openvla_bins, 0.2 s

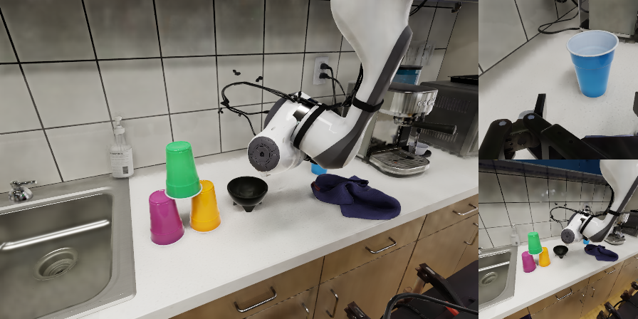R 197 -28 777, 45 -5 89, 85 34 -40, 87. Camera 451, -1 -90 -43

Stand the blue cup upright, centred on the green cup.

138 130 140 120 134 125 255
